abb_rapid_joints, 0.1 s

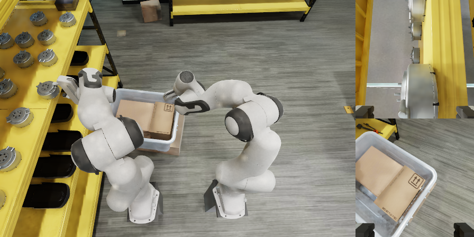R joints -14 14 40 -129 -22 158 62, 537 22 241, 31 14 -94, 43 -90 0, 76. L joints 55 -7 -28 -134 113 120 0, 456 622 438, 17 99 0, 0 0 -100, 78. Camera -196 50 1261, 49 -2 -87, -5 -100 -1
T_ROB_R: MoveAbsJ [-14.3,13.6,40.3,-128.6,-21.8,157.5,62.2], vmax, fine, tool0;
T_ROB_R: g_MoveTo 76.4;
T_ROB_L: MoveAbsJ [55.1,-7.2,-27.9,-134.4,112.9,120.4,-0.4], vmax, fine, tool0;
T_ROB_L: g_MoveTo 78.0;

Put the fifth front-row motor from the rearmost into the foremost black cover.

T_ROB_R: g_MoveTo 78.0;
T_ROB_L: MoveAbsJ [55.6,-5.2,-26.8,-132.5,114.7,121.3,-0.5], vmax, fine, tool0;
